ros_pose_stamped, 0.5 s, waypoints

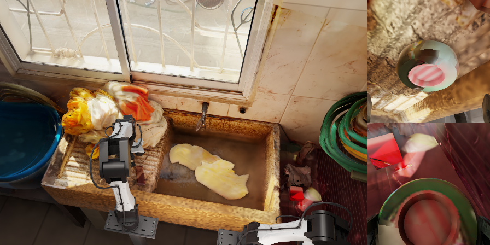R 117 -523 95, 78 -31 -55, -38 -93 -2, 89. L 244 346 229, -20 32 -92, -77 -64 -6, 98. Camera -338 -43 1414, 58 10 -81, 16 -99 0
right_pose: {position: {x: 0.1175, y: -0.5235, z: 0.0951}, orientation: {x: 0.862, y: -0.172, z: 0.469, w: 0.084}}
right_gripper: {position: 0.0895}
left_pose: {position: {x: 0.2437, y: 0.3457, z: 0.2292}, orientation: {x: -0.890, y: 0.412, z: 0.162, w: 0.107}}
left_gripper: {position: 0.0977}

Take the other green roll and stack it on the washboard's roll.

right_pose: {position: {x: 0.1391, y: -0.4949, z: 0.2035}, orientation: {x: 0.874, y: -0.142, z: 0.459, w: 0.078}}
right_gripper: {position: 0.0659}
left_pose: {position: {x: 0.2761, y: 0.2868, z: 0.2635}, orientation: {x: -0.962, y: 0.244, z: 0.103, w: 0.073}}
left_gripper: {position: 0.0982}
